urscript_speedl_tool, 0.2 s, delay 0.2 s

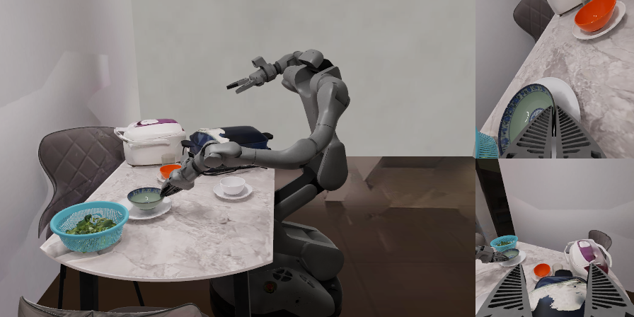R -24 407 2126, -87 35 -35, -36 2 93, 119. L -308 741 1603, -65 66 37, 76 53 38, 4. Camera 810, 0 34 94, 100 0 0

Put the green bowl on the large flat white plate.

speedl(in_tool([0.000, 0.000, 0.000, 0.00, 0.00, 0.00]), a=5) # right
rq_move(2) # right
speedl(in_tool([-0.004, 0.002, 0.013, 0.00, 0.00, 0.00]), a=5) # left
rq_move(255) # left
